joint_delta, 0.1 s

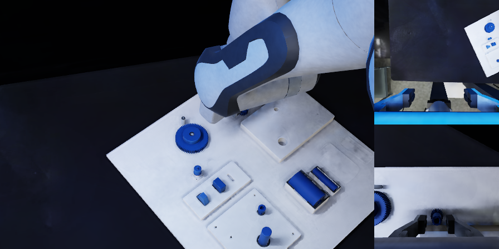R joints 3 41 2 -109 -2 150 24, 617 -201 32, 0 0 -100, 45 -89 0, 31. L joints 0 -38 1 -160 0 119 46, 321 258 307, -4 0 -100, 0 -100 0, 78. Camera 128 27 750, 54 -13 -83, -23 -97 0

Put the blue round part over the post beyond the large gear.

R501501499499499506501502
